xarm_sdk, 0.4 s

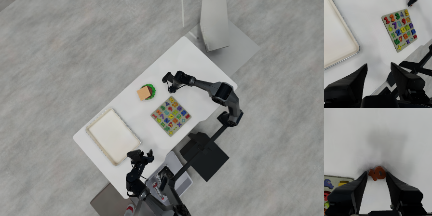R 425 -176 17, 0 0 -100, 14 -99 0, 45. L 215 278 124, 18 -43 -88, -39 -85 34, 60. Camera 290 79 943, 9 -8 -99, -66 -75 0
right.set_servo_cartesian([425.4, -175.5, 16.8, -179.8, 0.1, 8.0])
right.set_gripper_position(384)
left.set_servo_cartesian([214.5, 278.1, 124.3, 159.1, -18.7, -17.7])
left.set_gripper_position(509)

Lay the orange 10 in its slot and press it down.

right.set_servo_cartesian([424.6, -173.7, 32.3, -179.7, 0.0, 6.2])
right.set_gripper_position(350)
left.set_servo_cartesian([214.5, 278.1, 124.4, 159.1, -18.7, -17.7])
left.set_gripper_position(516)
